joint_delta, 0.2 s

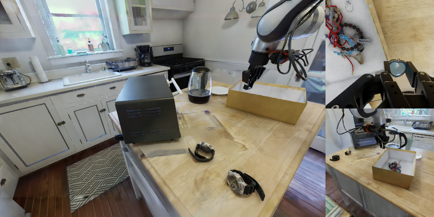R joints -7 8 -19 -126 2 142 -14, 530 -251 154, 14 -8 -99, 20 98 -5, 30. Camera 302 467 382, 71 -53 -47, -63 -78 -6

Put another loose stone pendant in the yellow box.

R464570499588547477441471
